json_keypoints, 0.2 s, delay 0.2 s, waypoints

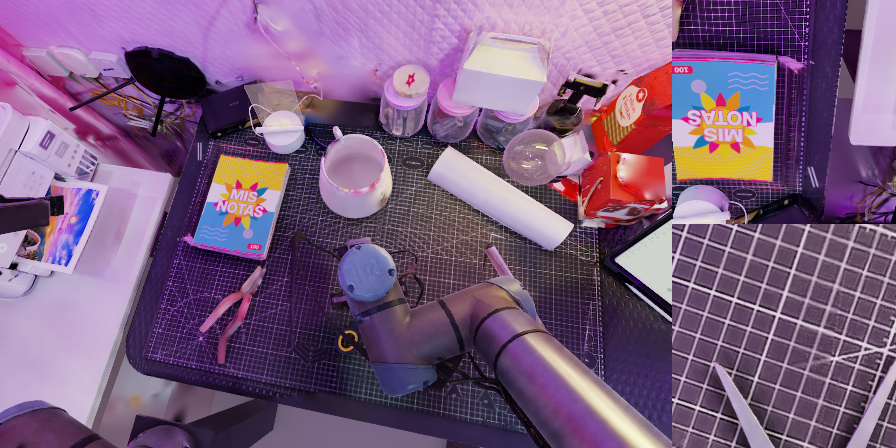R 371 10 12, 0 -1 -100, 31 -95 1, 66. L 371 420 426, 50 2 -87, -1 100 2, 88. Camera 262 -8 820, 31 13 -94, 17 -98 -8
{"right": {"points": [370.2, 10.2, 132.3, 357.1, 50.6, 12.1, 384.3, -31.5, 12.6]}, "left": {"points": [311.9, 417.8, 530.1, 370.9, 474.2, 426.9, 372.1, 366.6, 424.9]}}

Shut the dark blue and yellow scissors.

{"right": {"points": [371.7, 10.2, 138.2, 366.0, 26.9, 18.1, 377.4, -7.5, 18.3]}}
